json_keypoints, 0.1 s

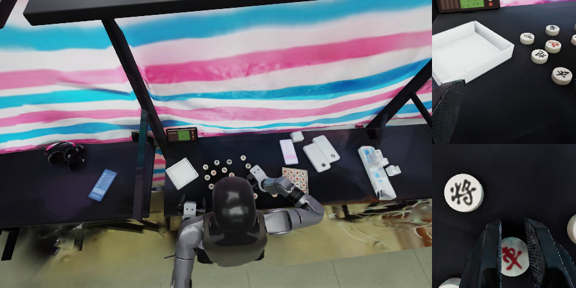R 233 -138 13, 42 29 -86, 55 -83 -1, 16. L 164 147 79, 95 -13 -29, -15 -99 -3, 82. Camera -112 50 1071, 47 -1 -88, -6 -100 -2
{"right": {"points": [183.3, -172.7, 116.1, 223.2, -123.2, 12.8, 243.0, -152.9, 12.4]}, "left": {"points": [50.5, 163.4, 114.2, 156.4, 96.8, 77.5, 171.8, 197.8, 80.6]}}

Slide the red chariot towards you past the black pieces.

{"right": {"points": [170.0, -175.9, 119.1, 211.3, -126.1, 16.5, 230.7, -155.6, 16.1]}, "left": {"points": [50.5, 163.5, 114.2, 156.4, 96.9, 77.4, 171.7, 197.9, 80.6]}}
